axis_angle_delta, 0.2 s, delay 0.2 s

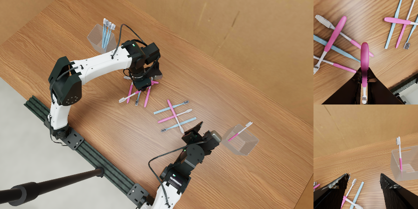R 370 -240 191, 92 -1 -38, -10 -97 -22, 54. L 373 81 98, -13 -26 -96, -40 -87 29, 11. Camera 170 -147 946, 21 15 -97, 62 -79 1

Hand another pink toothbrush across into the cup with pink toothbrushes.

right position: -2.4 4.4 0.2; rotation: 0.53 -0.68 -0.51 9.3; gripper: 5.4
left position: 1.5 -0.3 2.7; rotation: -0.42 0.35 0.84 23.4; gripper: 0.0
